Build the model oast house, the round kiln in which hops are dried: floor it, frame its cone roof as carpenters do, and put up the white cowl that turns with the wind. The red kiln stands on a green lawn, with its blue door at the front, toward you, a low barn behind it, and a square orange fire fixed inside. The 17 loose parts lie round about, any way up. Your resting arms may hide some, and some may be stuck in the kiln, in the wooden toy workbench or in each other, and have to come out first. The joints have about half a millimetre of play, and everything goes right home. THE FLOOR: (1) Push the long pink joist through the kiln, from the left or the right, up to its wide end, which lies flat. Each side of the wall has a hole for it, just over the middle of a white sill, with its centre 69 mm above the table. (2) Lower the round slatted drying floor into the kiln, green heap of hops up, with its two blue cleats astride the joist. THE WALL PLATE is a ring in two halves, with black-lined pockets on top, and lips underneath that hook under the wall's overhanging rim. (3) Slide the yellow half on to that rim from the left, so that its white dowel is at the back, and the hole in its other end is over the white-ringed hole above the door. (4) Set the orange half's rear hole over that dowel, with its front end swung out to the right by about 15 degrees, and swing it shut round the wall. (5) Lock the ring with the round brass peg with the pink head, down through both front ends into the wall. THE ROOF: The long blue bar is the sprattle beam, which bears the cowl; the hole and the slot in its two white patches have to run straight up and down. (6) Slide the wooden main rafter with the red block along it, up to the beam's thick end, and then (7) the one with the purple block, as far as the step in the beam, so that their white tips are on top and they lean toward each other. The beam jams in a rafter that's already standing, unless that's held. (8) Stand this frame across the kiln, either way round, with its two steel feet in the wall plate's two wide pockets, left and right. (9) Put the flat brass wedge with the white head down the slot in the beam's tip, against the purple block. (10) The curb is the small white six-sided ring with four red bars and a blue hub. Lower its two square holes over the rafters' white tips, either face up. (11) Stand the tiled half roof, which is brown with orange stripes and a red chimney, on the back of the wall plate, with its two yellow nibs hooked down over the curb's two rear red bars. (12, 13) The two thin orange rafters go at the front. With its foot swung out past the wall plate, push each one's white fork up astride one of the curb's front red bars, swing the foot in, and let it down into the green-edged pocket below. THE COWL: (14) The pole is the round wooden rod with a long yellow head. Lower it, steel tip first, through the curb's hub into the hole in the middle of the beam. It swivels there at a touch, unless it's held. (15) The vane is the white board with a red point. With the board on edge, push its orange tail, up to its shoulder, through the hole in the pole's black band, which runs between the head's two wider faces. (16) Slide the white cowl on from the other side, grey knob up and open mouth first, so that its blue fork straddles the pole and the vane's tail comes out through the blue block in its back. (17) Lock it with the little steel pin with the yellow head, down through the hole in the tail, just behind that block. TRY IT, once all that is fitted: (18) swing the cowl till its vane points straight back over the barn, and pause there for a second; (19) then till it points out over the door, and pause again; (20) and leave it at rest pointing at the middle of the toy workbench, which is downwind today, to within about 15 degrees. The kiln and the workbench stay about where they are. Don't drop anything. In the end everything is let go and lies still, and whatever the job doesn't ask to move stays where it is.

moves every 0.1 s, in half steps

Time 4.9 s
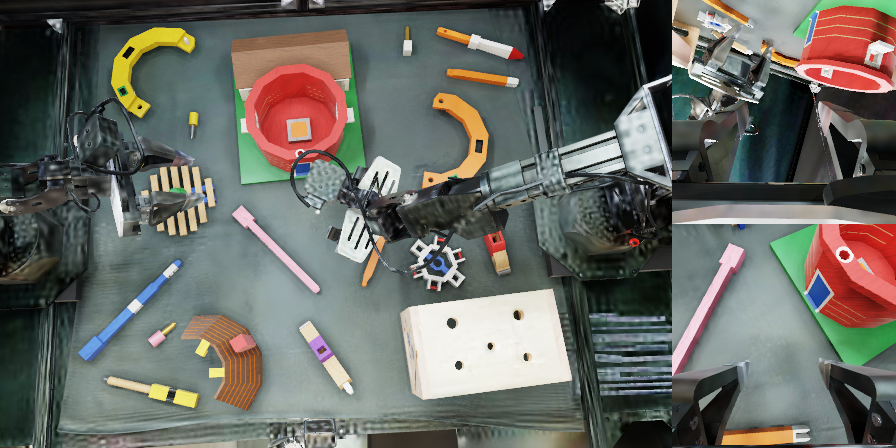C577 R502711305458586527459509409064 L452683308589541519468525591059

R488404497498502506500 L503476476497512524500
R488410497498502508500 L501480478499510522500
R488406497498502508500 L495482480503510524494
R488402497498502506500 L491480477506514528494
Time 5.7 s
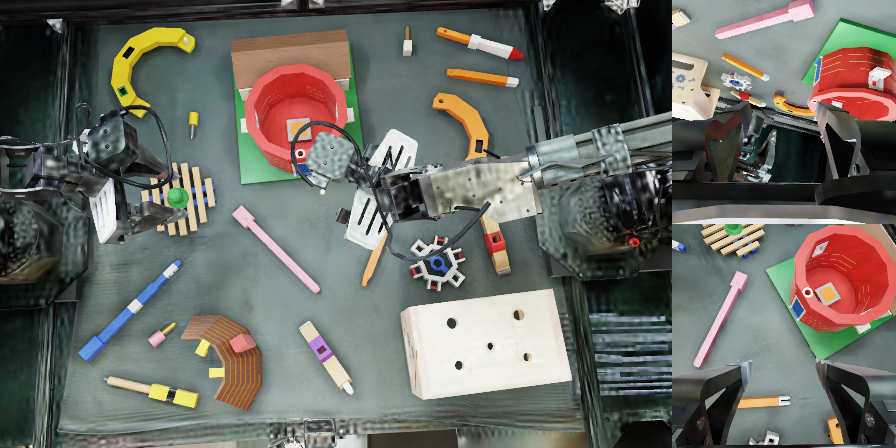C577 R506688306462588528460512409058 L447681302573568508473518595053

R559438514499498490495 L479480479501514524494
R563440512497498488495 L477478479501512524494
R565446512497498488500 L475478479501512524500
R570452508495496486495 L473478482501512524500
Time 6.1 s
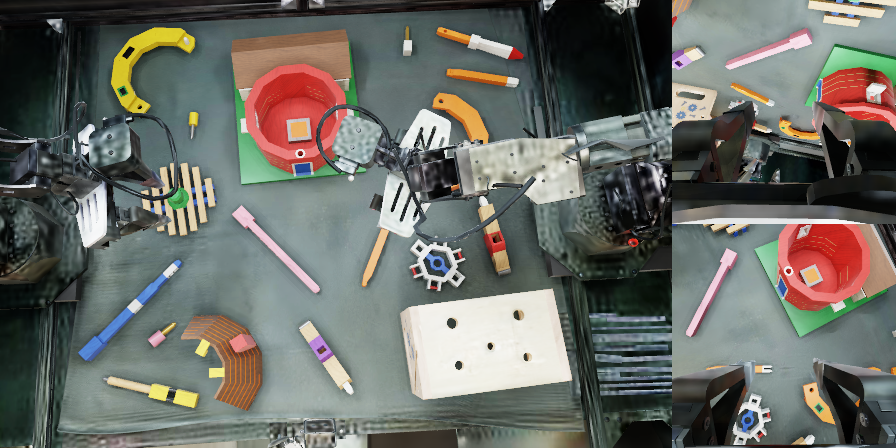C577 R518679308470592526464514408052 L441679299561579503477514596048

R574454502495494486500 L469476484503514524500
R576458500495492486500 L469476484503514524500
R578462499493492484500 L467474484502512526494
R578466497491490483500 L463474486502512526494
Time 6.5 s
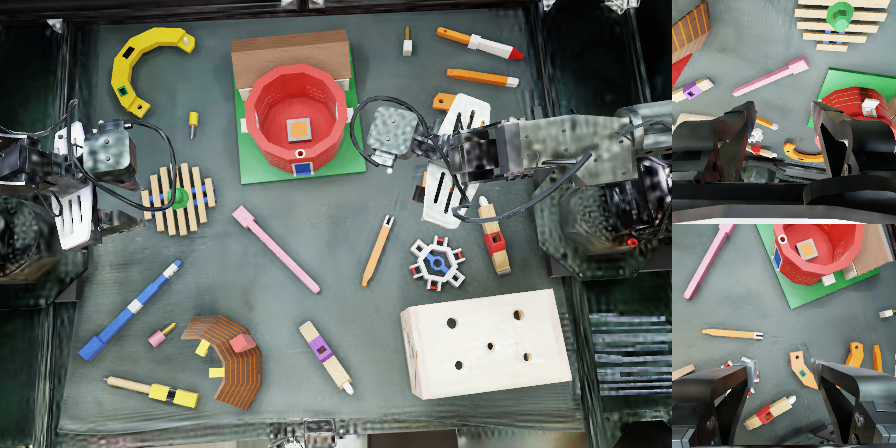C577 R531673307478595522472515405049 L434676297547588501481509598045

R578468495491490483500 L463476488502512526500
R579470493491488485493 L461474490502512528500
R579470489491486485493 L458472492502512528500
R579472489489486485495 L458470492502512528500
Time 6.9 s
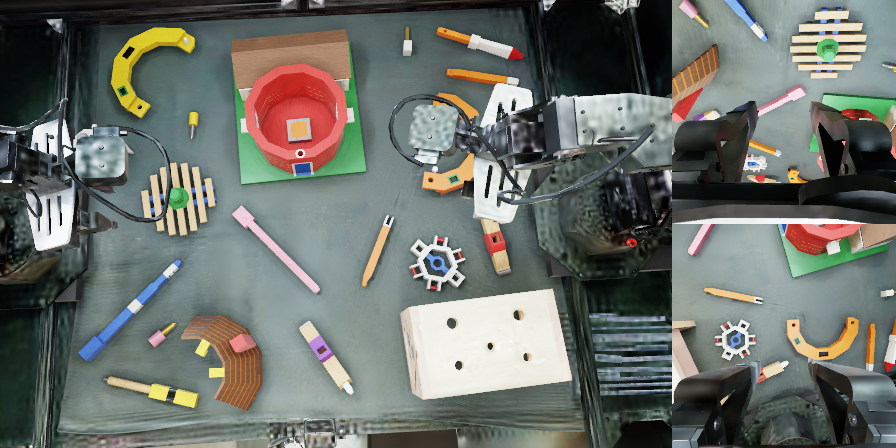C577 R545667306485598515482512402043 L426673295531595499485505599043

R579474487489484483500 L454466493502512528500
R579476485489484483500 L454464493502510528500
R571478484489484485500 L456466493502510526500
R549484489490490491500 L472476496503508516500
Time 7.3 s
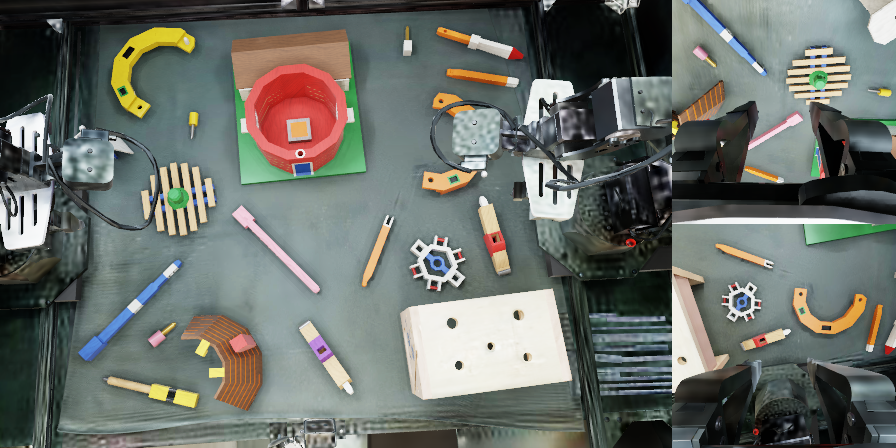C577 R558663303493599508493507401042 L418668295515599500489502599043

R541488490492492492500 L476476497501508514500
R539490492492492492500 L476476497501506514500
R537492492492490494500 L476474497501506512500
R528492494494492494500 L480478497501506510500
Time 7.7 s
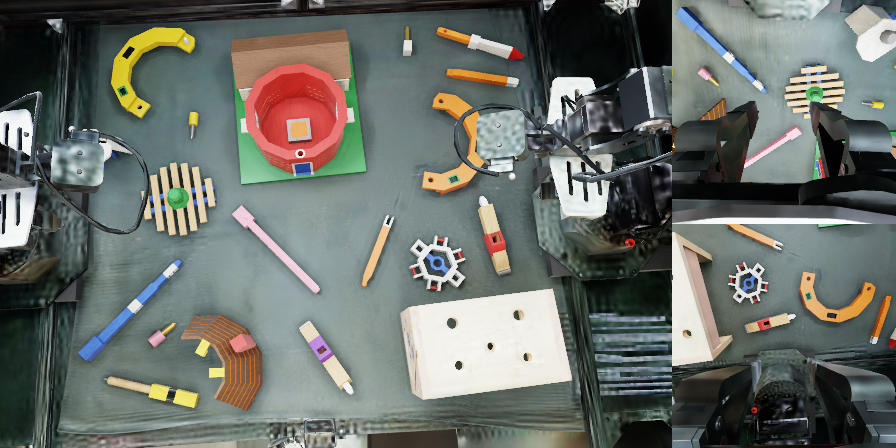C577 R565661302496600504499504400042 L413665295507600500491501600043

R522494493494494496500 L486480497500504508500
R518496493496496496500 L490482497500504506500
R516496495496496496500 L492484498500504506500
R516496495496496496500 L492486498500504506500
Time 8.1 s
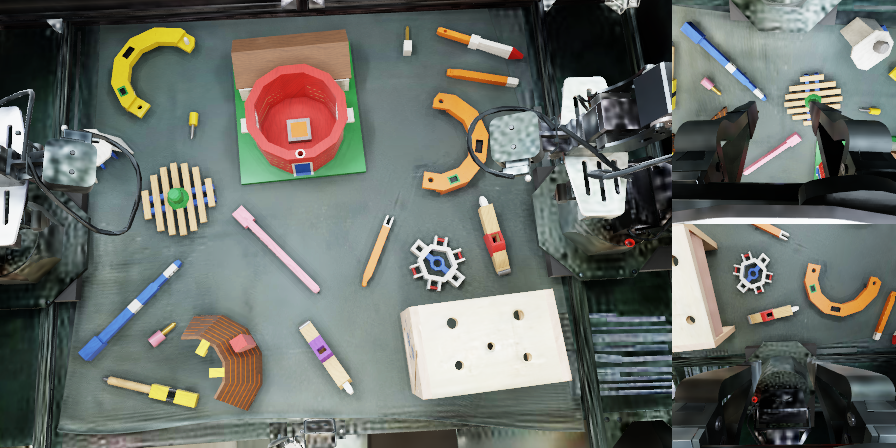C577 R568660301498600502502502400042 L410663294503600500492500600043

R516496495496496496500 L492486498502504506500
R514496495496496496500 L494488498502504506500
R508498496 L500490498
L502492498
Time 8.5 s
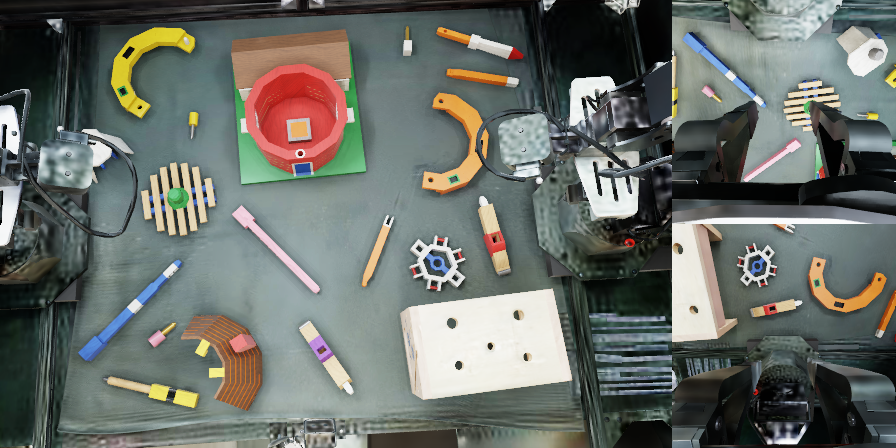C577 R571660301499600501505501400042 L408662294500600501493499600043

L504494498
L504494498
L506494498
L506494498
L506494498
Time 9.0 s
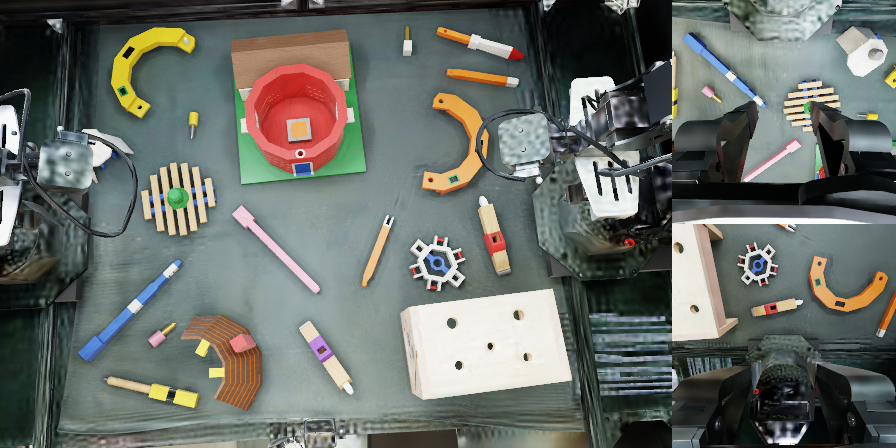C577 R571660300500600500505500400042 L408662294500600501493499600043

L506494498
L504494498
L504496498
L502498498
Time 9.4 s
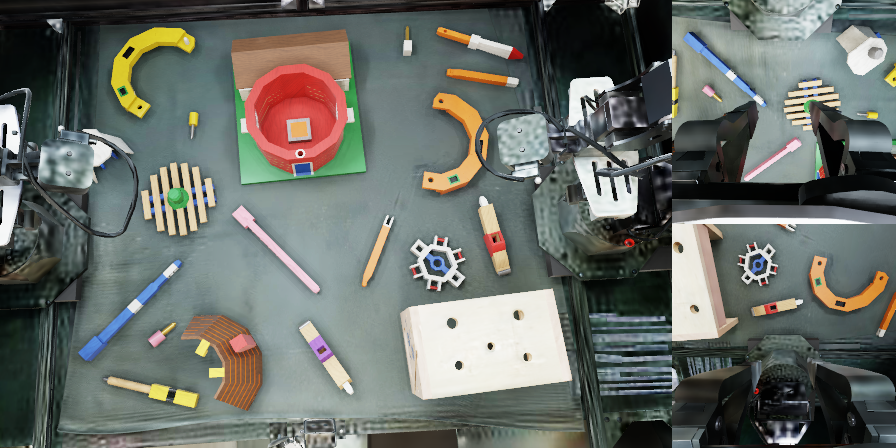C577 R571660300500600500505500400042 L409661294500600501494499600043

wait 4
L522512495492514498500
L545528491486528497500
L559540489480534495500
L561548492478534495500
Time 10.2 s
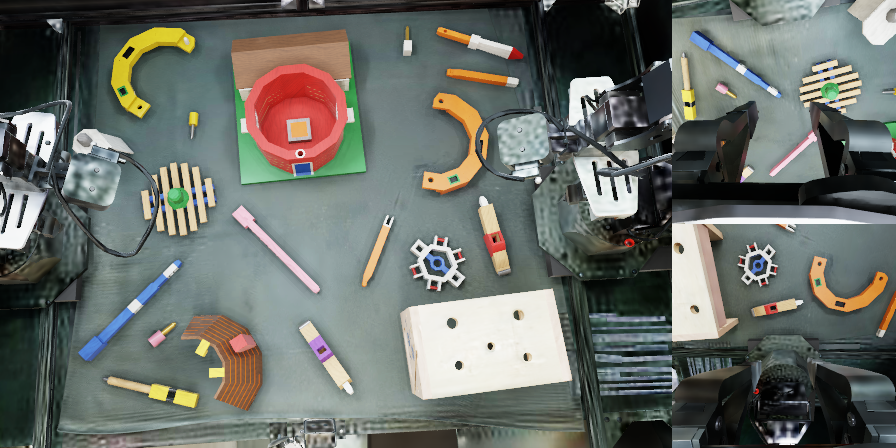C577 R571660300500600500505500400042 L417665293502600493513507599043

L560554496478532493500
L560554498479532491500
L562556502479530487500
L562556504479530483500
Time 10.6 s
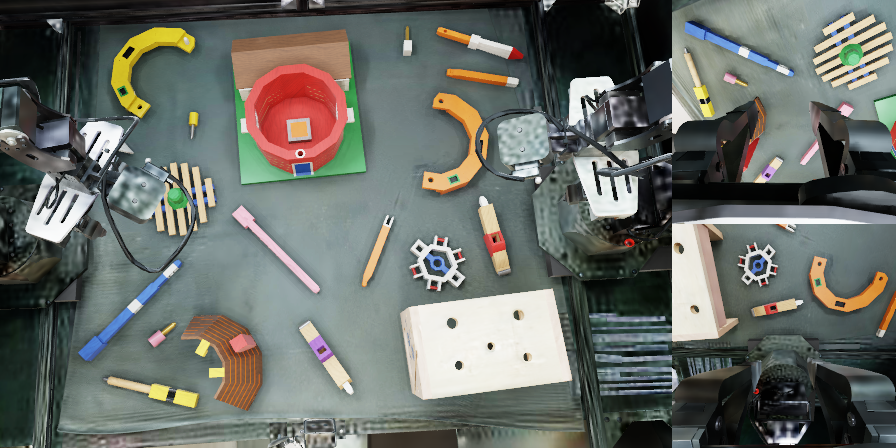C577 R571660300500600500505500400042 L428674293505598480536516592043

L540540504485518487500
L540540508487514485500
L543546511485518483500
L539540512489514485500
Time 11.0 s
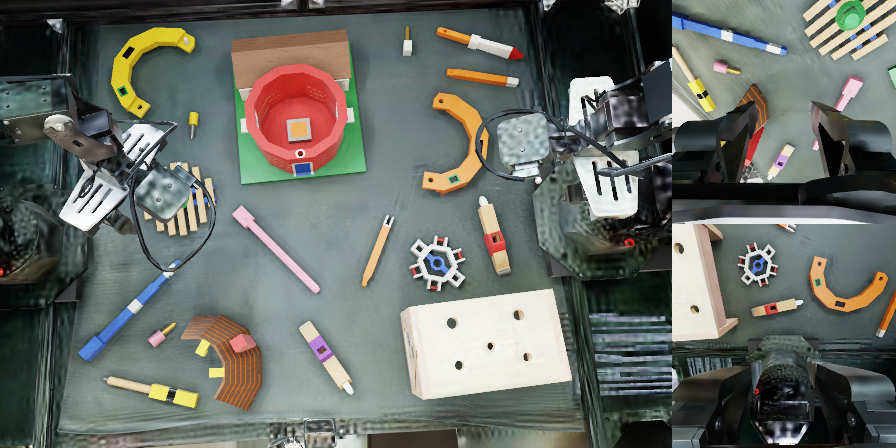C577 R571660300500600500505500400042 L437681295511595472550519585043

L539542516489512483504
L543546521489516477500
L539544522491512479500
L538546530493510478500
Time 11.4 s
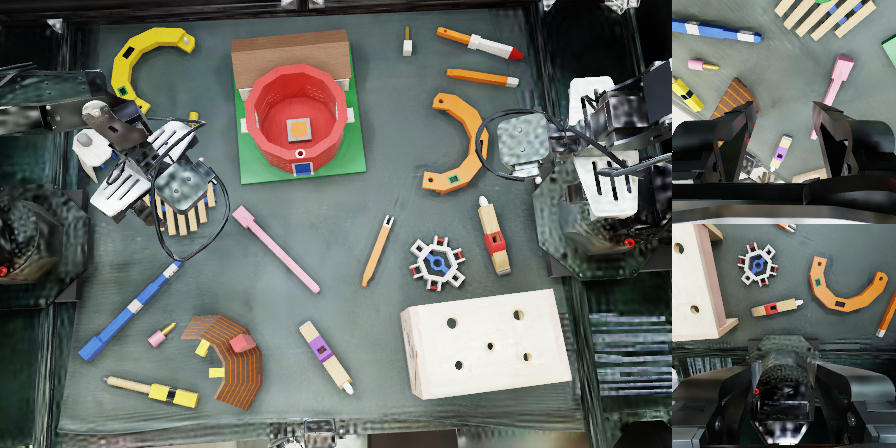C577 R571660300500600500505500400042 L444689298518592466561516577046

L538550534495510476500
L538554540497508476500
L533554544499506476500
L527554548501504476500
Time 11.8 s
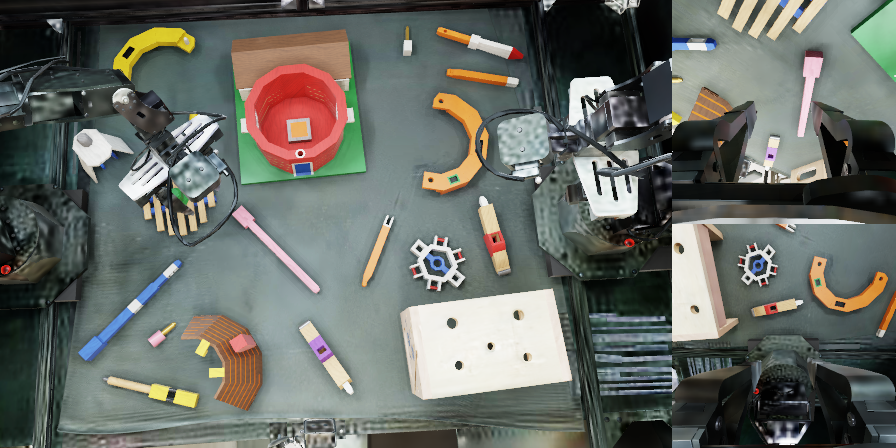C577 R571660300500600500505500400042 L451698304527589464569508572046

L521548547503502480500
L512532533501498486500
L509530513500496492500
L506532498
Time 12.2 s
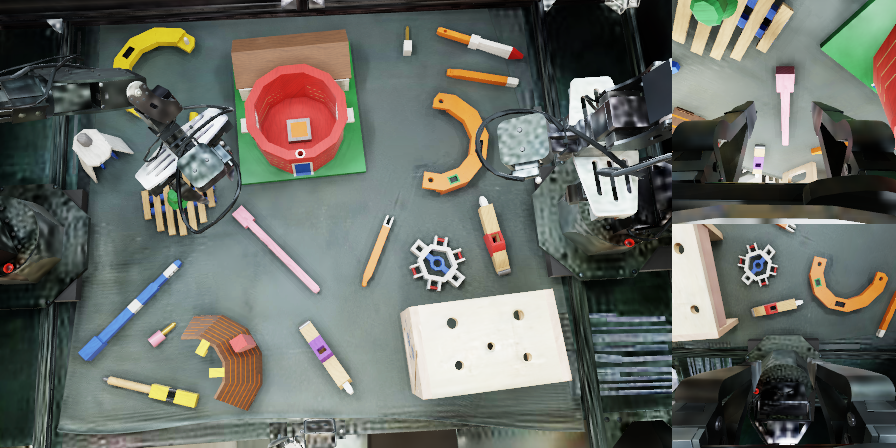C577 R570660300500600500505500400042 L455706311534587466571500570046

L506530494
L502518492
L501514488
L499514488
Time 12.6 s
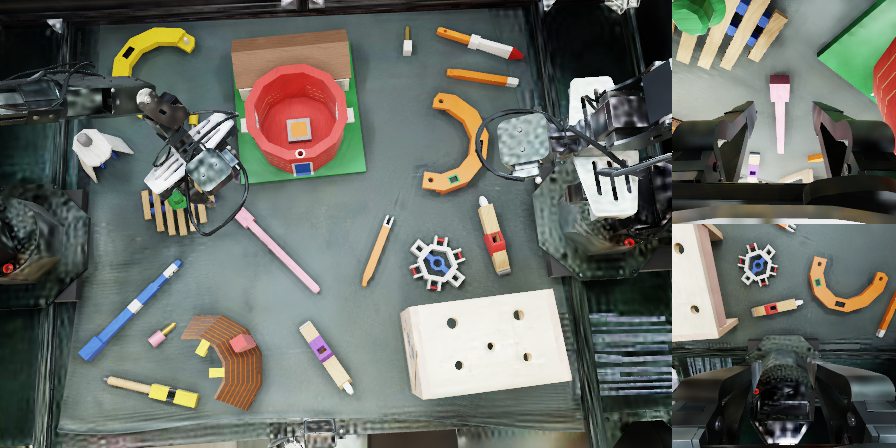C577 R570660300500600500505500400042 L456711311535587466570500571046

L501512486
L501512486
L499510488
L499510488
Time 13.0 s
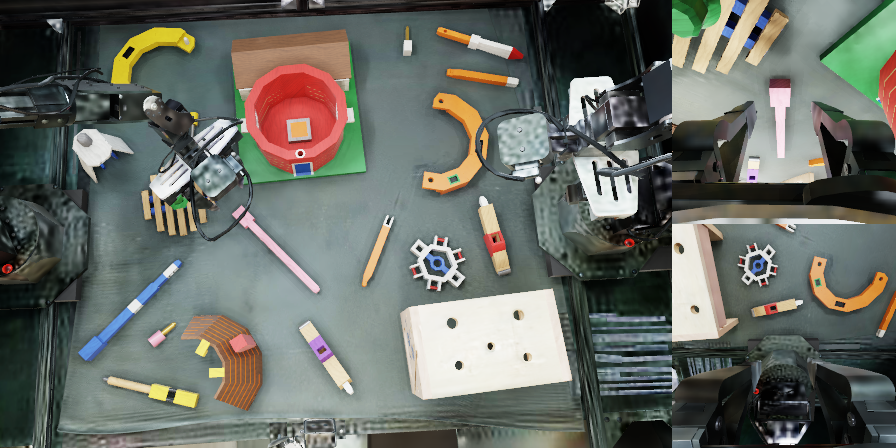C577 R570660300500600500505500400042 L457713310535587466570500571046

L499508490
L496502492
L494498492
L494496494
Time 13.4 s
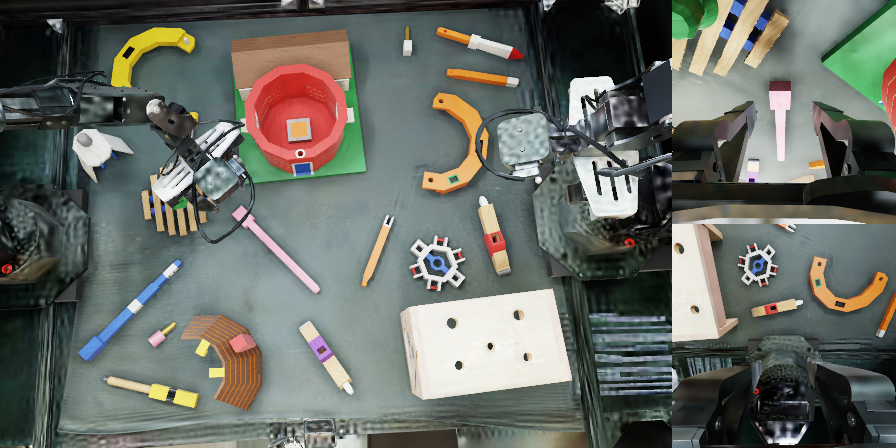C577 R570660300500600500505500400042 L458715310535587466570500571046

L494496494
L494496494
L494496494
L494496494
L494496494
L494496494
L494496494
L496494496
L498494496
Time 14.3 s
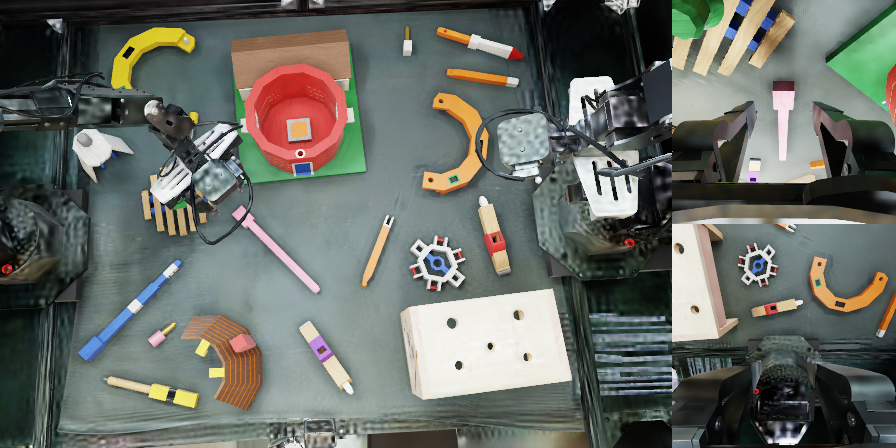C577 R570660300500600500505500400042 L457715309535587465570500571046

L500496498
hold
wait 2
L504510494
L509522490
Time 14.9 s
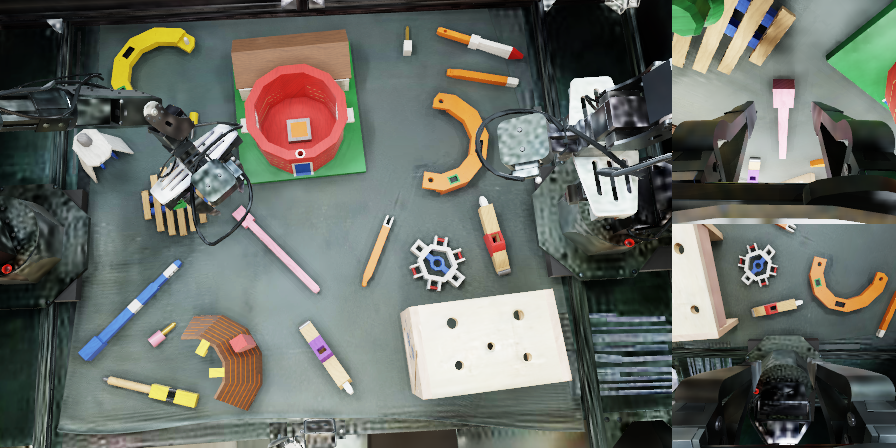C577 R570660300500600500505500400042 L458715308536587466570499571046

L511532487
L511530487
L509526490
L504518494
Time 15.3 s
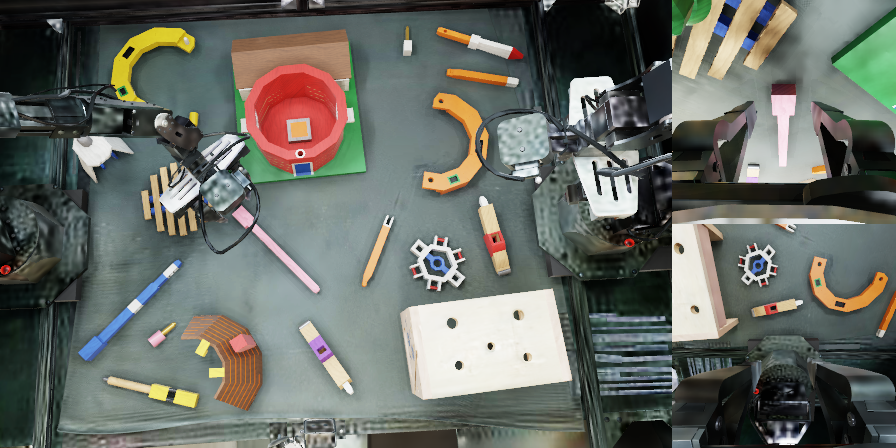C577 R570660300500600500505500400042 L460719306536587466570499571046

L502516494
L504516494
L504516494
L504518494
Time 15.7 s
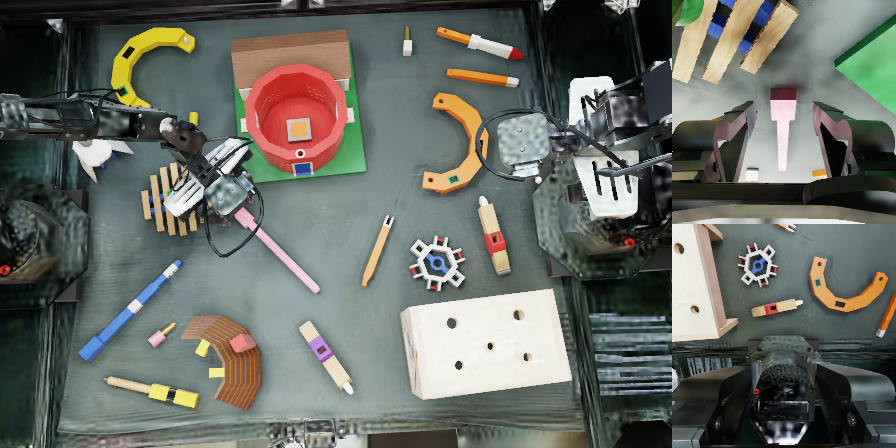C577 R570660300500600500505500400042 L460722306536587466570499571046

L502516494
L502510496
L500506498
L498504498
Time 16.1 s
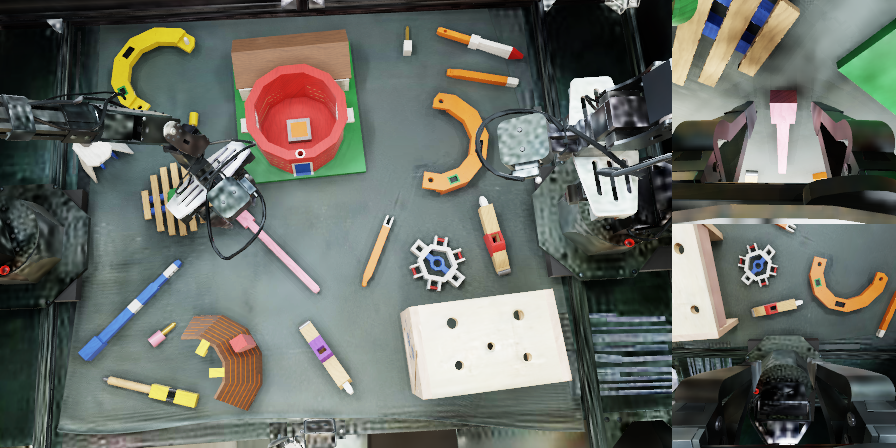C577 R570660300500600500505500400042 L461723305536587466570499571046

L498504498
L498504500
hold
L498504498
L498504498
L498504498
L496504500
L496504500
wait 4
L500500500498502502460
L500500498498502502460
L502500502500500500467
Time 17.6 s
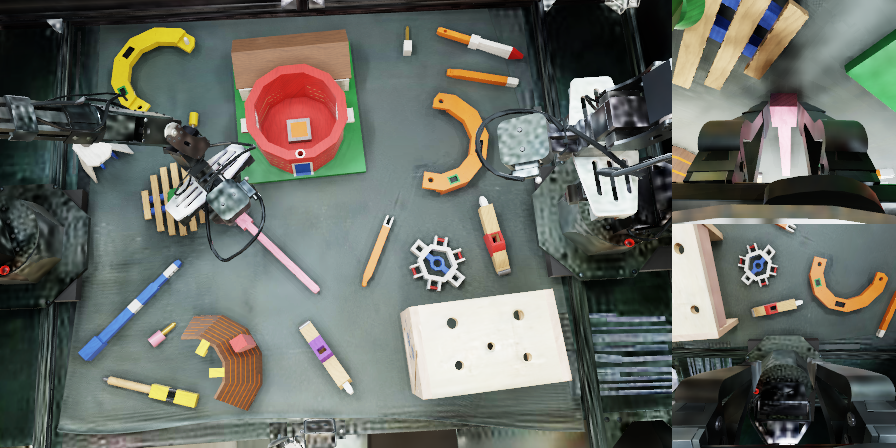C577 R570660300500600500505500400042 L460724304534587464571501571021

L506496504502500498479
L506496504500500498479
L506496504500500498479
L506498504
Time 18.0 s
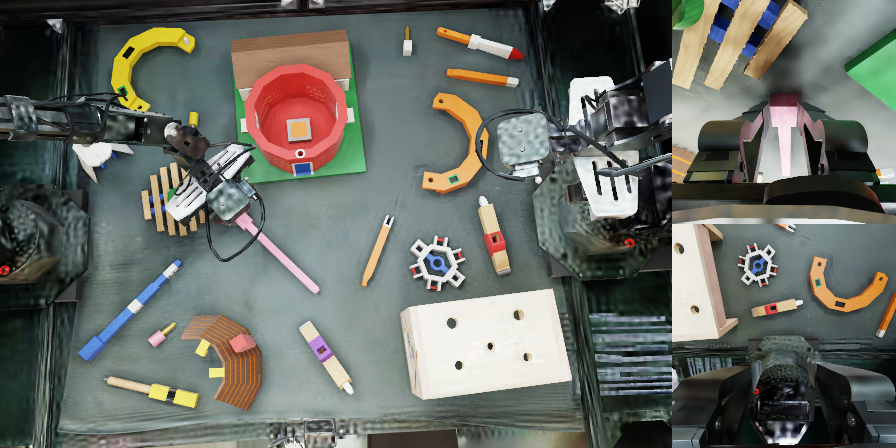C577 R570660300500600500505500400042 L460724304534587464571501570021

L506498504
L504498504
L504498504
L504498504
L504498504
L504498504
L504498504
L504498504
L504498504
L504496504
L504498504
hold
L502498502
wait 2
R469504508502510502500 L502488502
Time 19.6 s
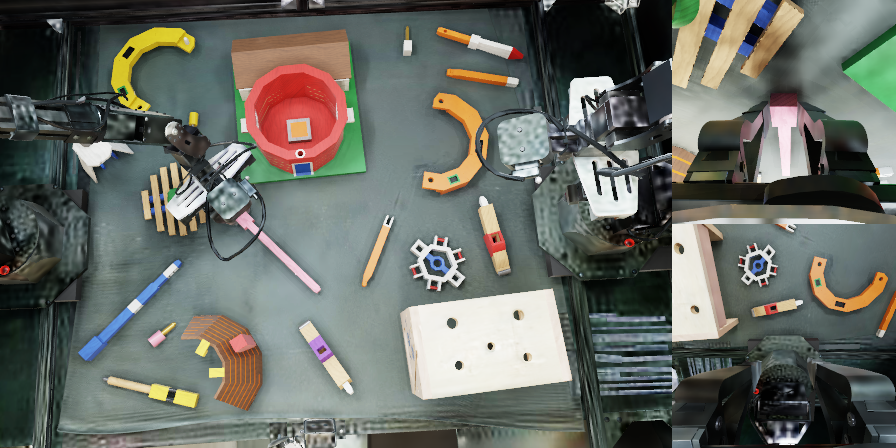C577 R570660301500600500504500400042 L461723304535587464571501570021

R443506517504522504500 L500476502
R422506523504528506500 L502466502
R420506529504530508500 L502460502
R420508533505530510500 L500456500
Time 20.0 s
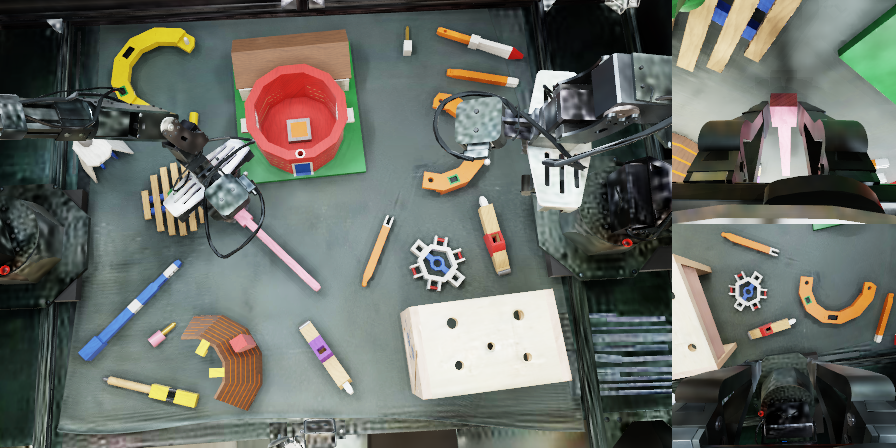C577 R558662304497600502489502401042 L461719304535587464571501571021

R420508535505530510500 L502454500
R422512537506528508495 L491454516502494500490
R422514539503528510495 L482454531502488498490
R423514542505528510500 L474452541502484498490
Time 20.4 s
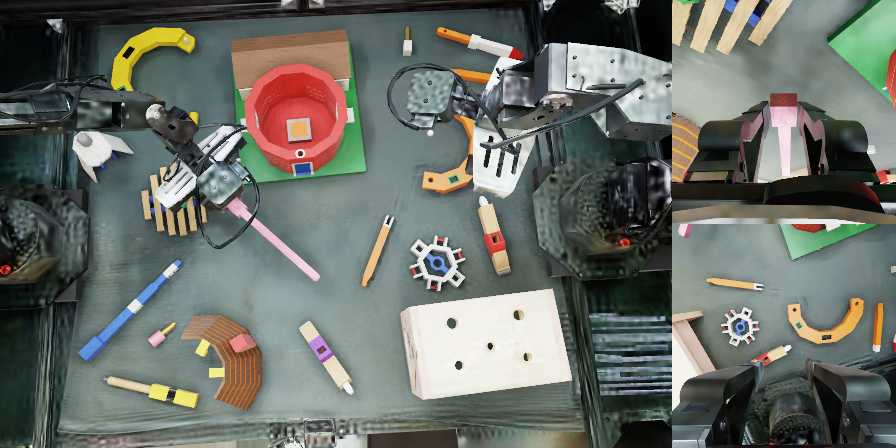C577 R546664309495600505474503403038 L460712307536587466568501573021

R425516546505528510500 L463458548500478498490
R427516548505528510500 L453466549498476500490
R431518548503528510500 L447472553498474500490
R433520550503526510500 L443474551500472500490
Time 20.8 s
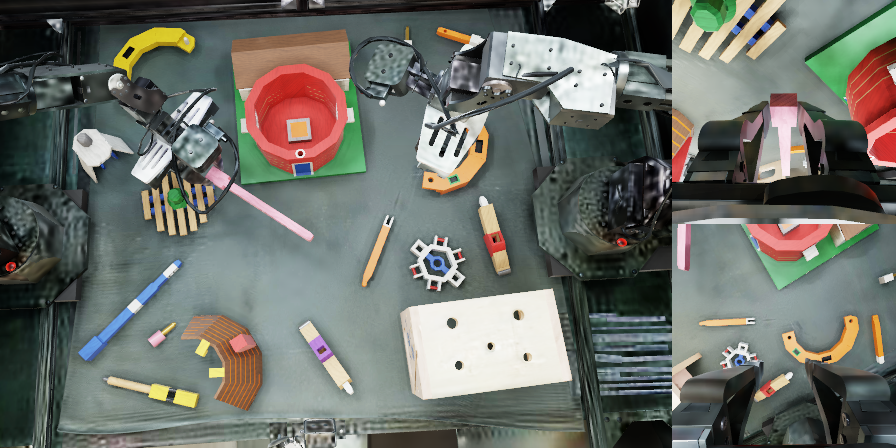C577 R532669317491599508457504410038 L452704317543586473555499583021

R435520554505526510500 L439474545500472498490
R435522554505526510500 L439474543498472498490
R439522556505526510500 L438478538498472500490
R442524559505524510500 L438482534498470500490
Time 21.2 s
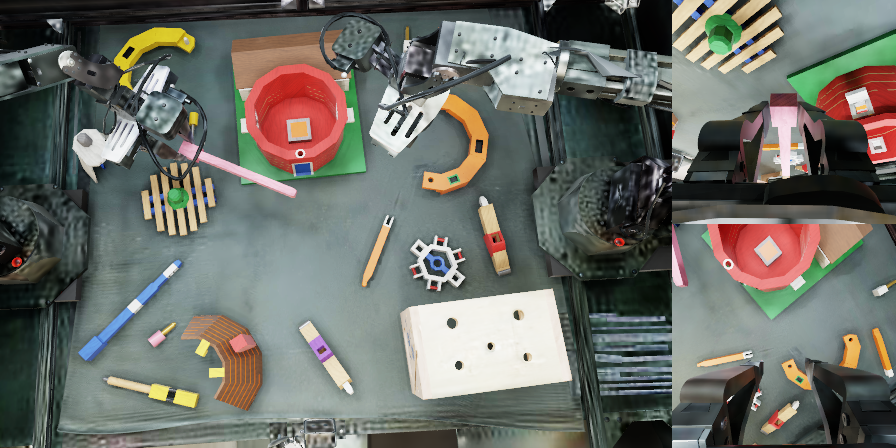C577 R521675326489599512444504418038 L442698326549585481540498592021

R442524561505524512500 L438482530498472500490
R446526563505524512500 L438488526498472500490
R448526563505524512500 L437496522498472502490
R450526563505524512500 L439500520498472502490
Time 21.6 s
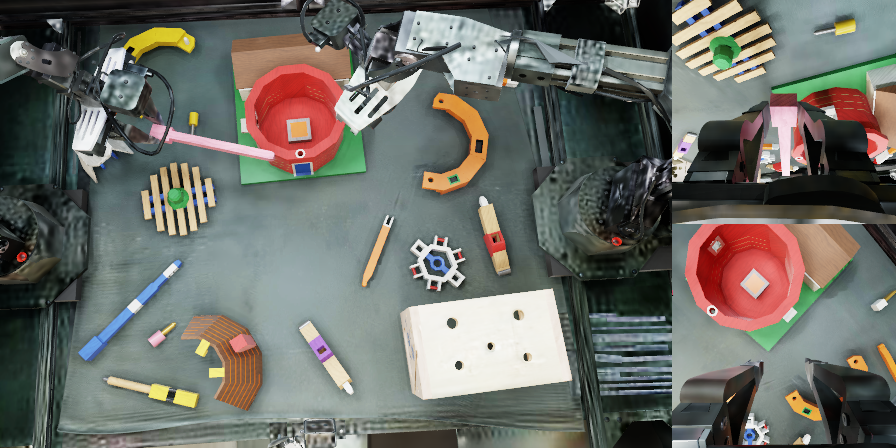C577 R512682336487598516432502426038 L432695331553585491523496597021

R452528565505524510500 L439508514496472504490
R454528565505522512500 L441514513496470504490
R456528566505522512500 L443516511496472504490
R462534564505520510500 L439528510496468506490
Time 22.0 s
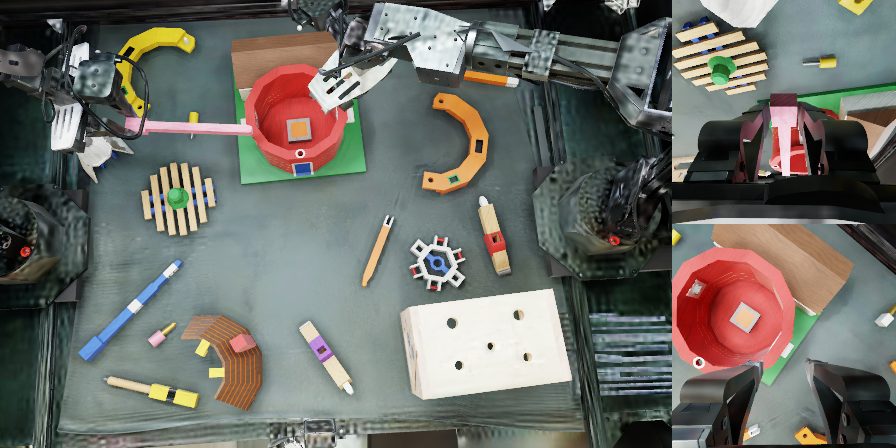C577 R504690346485597519423501436038 L422696334553585499506497600021

R469536556504518508500 L437538508494466506490
R478524541504512506500 L452536503494474506490
R484518529504506506500 L478534501496484504490
R489518519 L500532498496492504490
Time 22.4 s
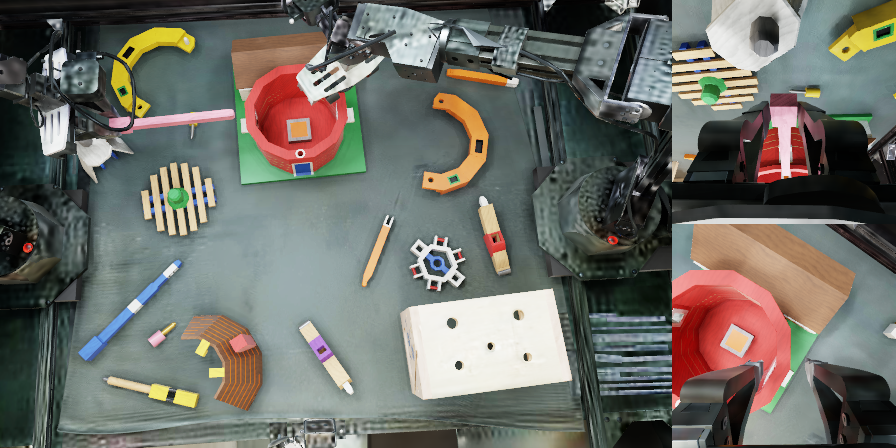C577 R501697351485597520420500441038 L415700336551586506492498600021

R493518516502502504500 L508532496496496502490
R499508512 L508526492
R504508508 L508522492
R504508508 L509522490
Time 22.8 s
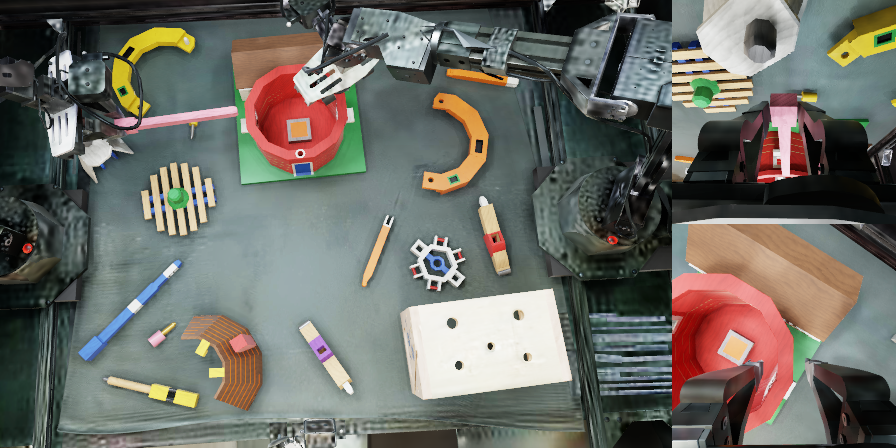C577 R500701353484597520420499441038 L416702337551586507488499599021

R504508506502502500500 L509522490
R504506508 L509522490
R504506508 L509520490
R502506508 L509520490
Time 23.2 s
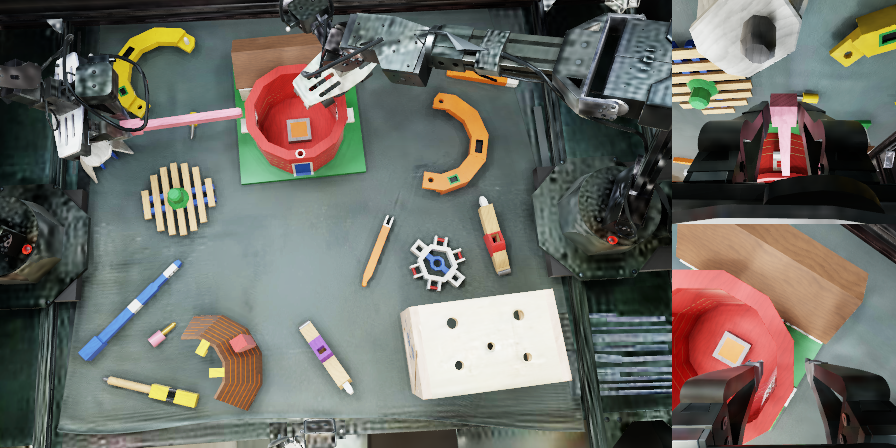C577 R499705353485597520419500441038 L418704337551586507488499599021

R504504506 L507520490
R506498506 L505516490
R506492506 L503514490
R506490506 L501512488
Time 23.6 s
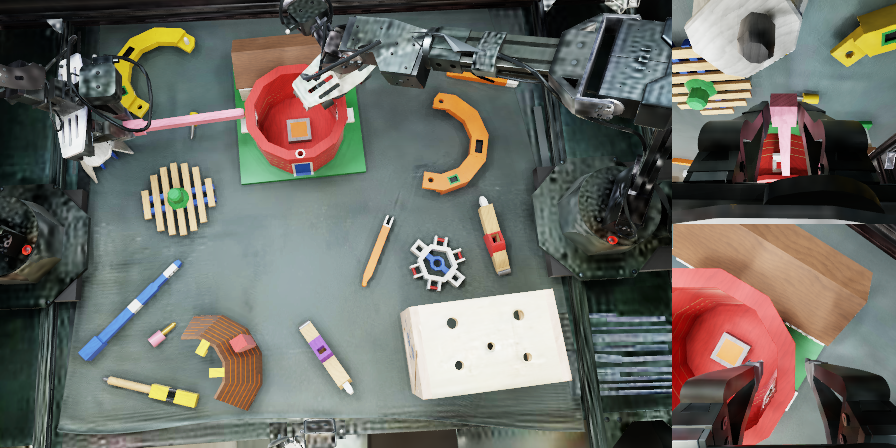C577 R499706353485597521419500441038 L419705337551586507488499599021

R506490506 L501512490
R506490506 L501512488
R506490506 L501512488
R506490506 L501510490
R506488506 L501510490
R506488506 L501510490
R504488504 L501510490
R502486504 L501510490
R500484502 L500510492
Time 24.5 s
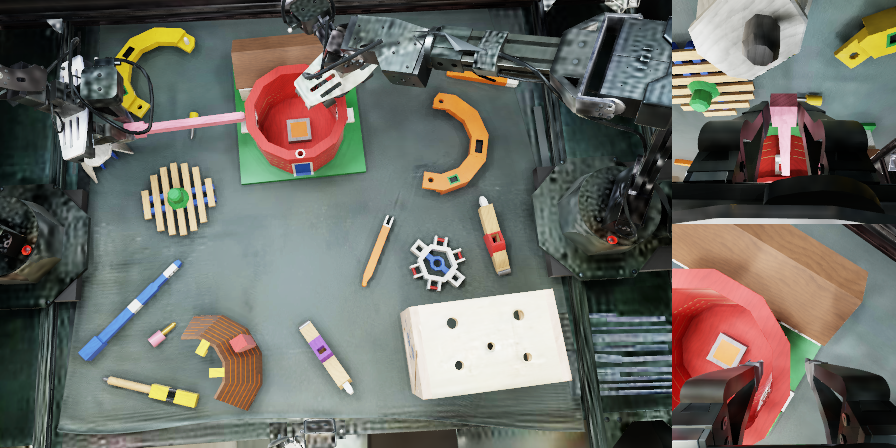C577 R500706354485597521419500441038 L419706336550586506489499599021

R498490500 L500506496
R500492500 L500504496
R498492500 L498504498
R498492500
R500492500
R498492500
R500492500
R500492500
R500492500
R500492500
R498492500
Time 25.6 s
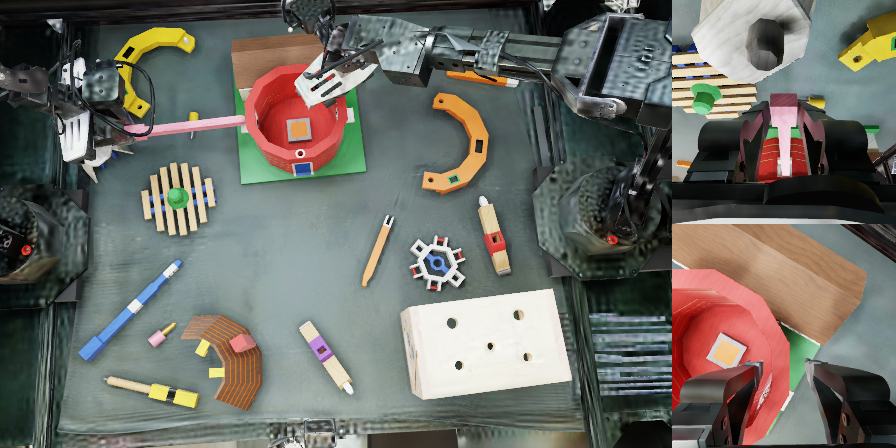C577 R500706354485597521419500441038 L419706336550586505490500599021

R498492500500500500463
R498492500500500500463
R498492500500500502477
R500490504500500500487
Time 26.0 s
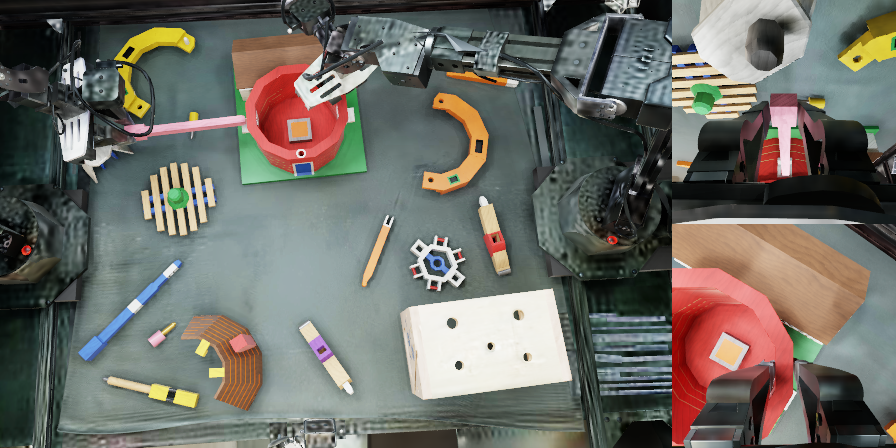C577 R500706353485597521419500441014 L419706336550586505490500599021

R500492504500500500487
R500490504500500500487
R500490504
R500490504
R500490504
R500490504
R498492504
R498492506
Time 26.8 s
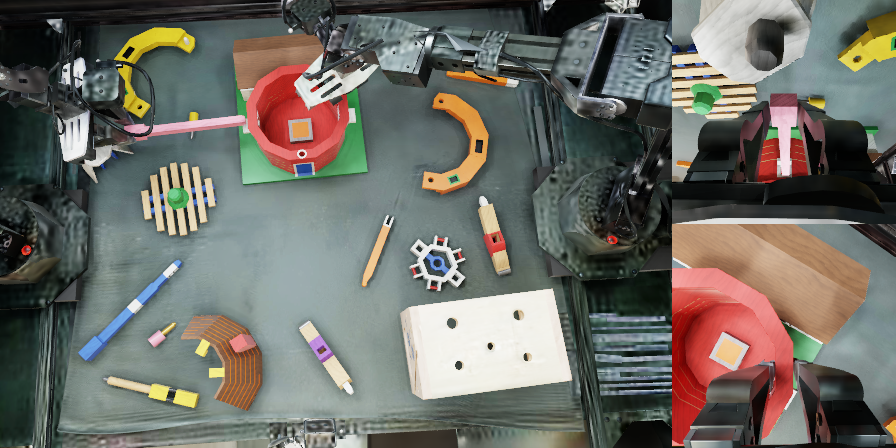C577 R500706353486597520419500442014 L419706336550586505490500599021

R496492506
R496492506
R496492506
R496492506
R496492506
R496492506
R496492506
R496492506
R496492506
R496492506
R496492506
R496492506
R496492506
R496492506
R496492506
R496492506 L504498502500502502490
R496492506 L506500502500504502490
R496492506 L508496502
